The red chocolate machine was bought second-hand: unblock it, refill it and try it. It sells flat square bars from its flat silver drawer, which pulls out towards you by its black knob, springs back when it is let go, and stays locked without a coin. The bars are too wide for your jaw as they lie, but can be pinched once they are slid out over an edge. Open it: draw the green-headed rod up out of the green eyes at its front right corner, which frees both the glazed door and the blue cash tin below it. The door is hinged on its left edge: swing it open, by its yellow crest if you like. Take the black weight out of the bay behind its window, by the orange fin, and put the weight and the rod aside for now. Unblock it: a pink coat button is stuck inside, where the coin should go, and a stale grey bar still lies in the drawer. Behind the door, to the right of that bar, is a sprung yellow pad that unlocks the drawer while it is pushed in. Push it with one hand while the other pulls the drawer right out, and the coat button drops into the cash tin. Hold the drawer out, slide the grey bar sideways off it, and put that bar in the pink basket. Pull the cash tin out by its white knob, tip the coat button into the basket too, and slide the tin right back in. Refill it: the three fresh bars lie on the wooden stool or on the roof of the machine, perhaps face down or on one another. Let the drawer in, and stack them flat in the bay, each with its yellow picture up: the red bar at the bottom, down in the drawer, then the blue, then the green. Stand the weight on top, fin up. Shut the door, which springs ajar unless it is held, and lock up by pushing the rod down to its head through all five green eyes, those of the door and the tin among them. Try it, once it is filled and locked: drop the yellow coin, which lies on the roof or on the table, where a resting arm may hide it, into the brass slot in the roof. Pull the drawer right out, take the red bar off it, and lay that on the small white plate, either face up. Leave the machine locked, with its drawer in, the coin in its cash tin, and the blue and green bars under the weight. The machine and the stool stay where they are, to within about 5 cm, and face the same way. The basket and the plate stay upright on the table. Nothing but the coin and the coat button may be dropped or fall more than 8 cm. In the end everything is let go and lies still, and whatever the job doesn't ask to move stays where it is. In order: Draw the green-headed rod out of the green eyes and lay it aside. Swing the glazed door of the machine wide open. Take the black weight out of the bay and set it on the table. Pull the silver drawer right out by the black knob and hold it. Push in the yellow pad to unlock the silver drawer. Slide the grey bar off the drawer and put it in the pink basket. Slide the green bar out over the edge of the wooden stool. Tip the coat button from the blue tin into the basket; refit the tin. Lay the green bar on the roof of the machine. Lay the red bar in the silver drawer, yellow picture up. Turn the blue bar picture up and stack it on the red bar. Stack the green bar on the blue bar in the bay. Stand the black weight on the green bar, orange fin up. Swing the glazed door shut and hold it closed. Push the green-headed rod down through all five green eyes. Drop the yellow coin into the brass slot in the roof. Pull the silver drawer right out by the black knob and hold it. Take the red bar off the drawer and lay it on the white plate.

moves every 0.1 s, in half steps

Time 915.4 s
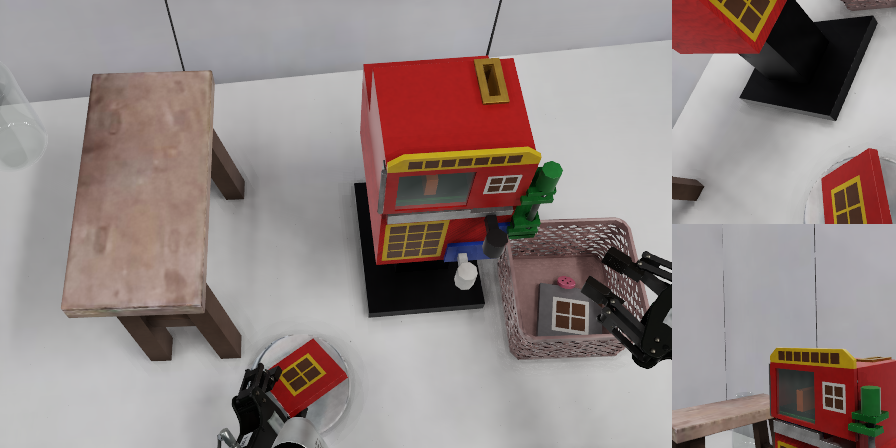C562 R554647318424504565565500576029e623605228 L488695306516566574551558437043e455617200

L500518482
L499510478
L495502471
L492482463
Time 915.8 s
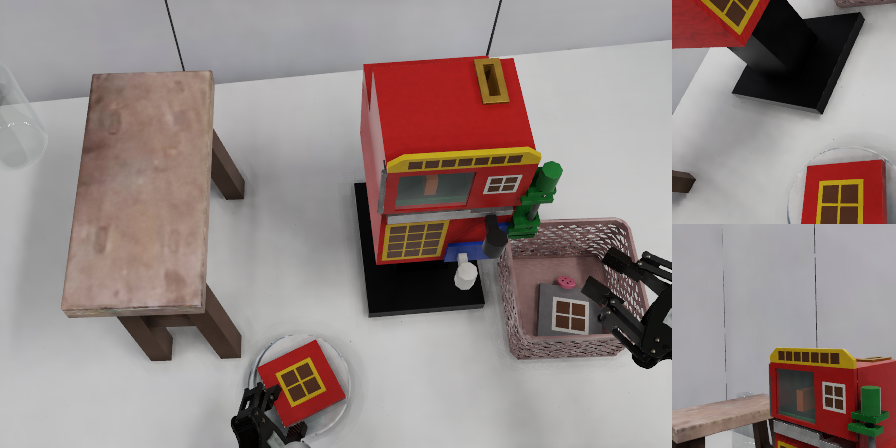C562 R554647318424504565565500576029e623605228 L488695301516565574552558437043e456615196

L487470454
L487448460
L487430470e440472475
L493418477e439474485
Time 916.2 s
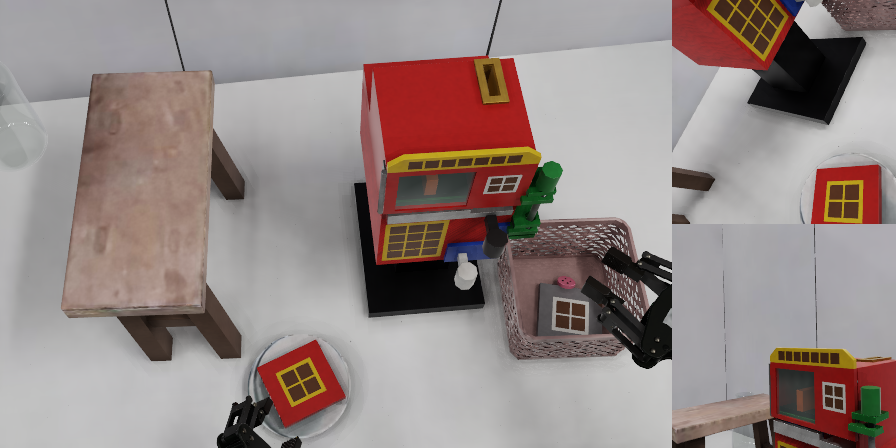C562 R554647318424504565565500576029e623605228 L487681295516565574553558438043e450611189

L489422477
L492458483
L493494489
L495506493
